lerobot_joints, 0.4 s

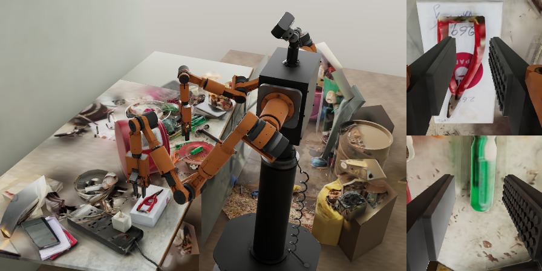R joints 151 -96 -113 -58 20 116 -19, 507 -132 69, 0 0 -100, 70 -72 0, 36. L joints -120 -84 107 -108 -19 134 -119, 472 400 139, 2 1 -100, 100 5 2, 26. Camera -250 1517 1313, 31 -77 -56, -93 -37 0
{"right_j1.pos": 150.5, "right_j2.pos": -95.5, "right_j3.pos": -113.3, "right_j4.pos": -57.8, "right_j5.pos": 19.8, "right_j6.pos": 115.6, "right_j7.pos": -18.8, "right_grip.pos": 50, "left_j1.pos": -120.4, "left_j2.pos": -83.9, "left_j3.pos": 107.2, "left_j4.pos": -108.4, "left_j5.pos": -18.5, "left_j6.pos": 134.0, "left_j7.pos": -118.6, "left_grip.pos": 35}

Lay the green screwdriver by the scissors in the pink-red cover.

{"right_j1.pos": 150.6, "right_j2.pos": -95.9, "right_j3.pos": -113.8, "right_j4.pos": -54.3, "right_j5.pos": 19.5, "right_j6.pos": 112.3, "right_j7.pos": -18.8, "right_grip.pos": 52, "left_j1.pos": -120.4, "left_j2.pos": -83.9, "left_j3.pos": 107.2, "left_j4.pos": -108.4, "left_j5.pos": -18.5, "left_j6.pos": 134.0, "left_j7.pos": -118.6, "left_grip.pos": 36}
